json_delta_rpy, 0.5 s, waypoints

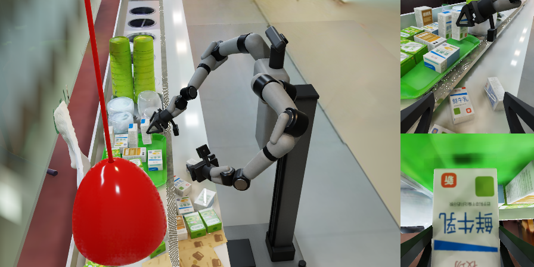R 531 -102 210, 78 -3 -63, 7 100 4, 60. L 342 228 252, 44 -87 -22, -88 -47 11, 73. Camera 464 1584 1324, -8 -82 -56, -99 10 0

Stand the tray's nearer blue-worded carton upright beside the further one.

{"right": {"position": {"x": 10.0, "y": 13.5, "z": 7.9}, "rotation": {"roll": -2.4, "pitch": -3.6, "yaw": 4.4}, "grip": 0.21}, "left": {"position": {"x": 0.2, "y": 0.1, "z": 0.1}, "rotation": {"roll": 0.0, "pitch": 0.0, "yaw": -0.1}, "grip": 0.82}}
